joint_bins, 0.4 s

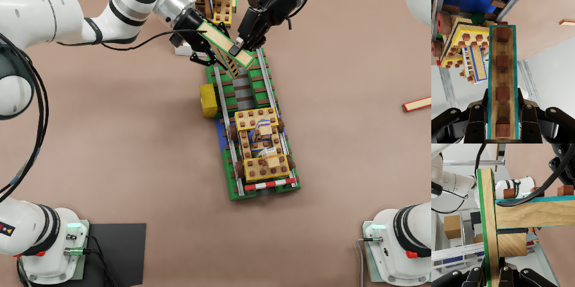R joints 15 20 17 -94 63 84 -22, 365 -21 421, -71 65 -28, 15 -25 -96, 17. L joints -21 30 -13 -95 -60 105 -41, 435 -8 281, -52 -74 -43, 68 -66 30, 32. Camera -93 19 1035, 35 1 -94, 0 -100 -1

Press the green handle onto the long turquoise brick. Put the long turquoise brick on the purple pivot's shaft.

128 128 128 128 128 128 128 0 128 128 128 128 128 128 128 0
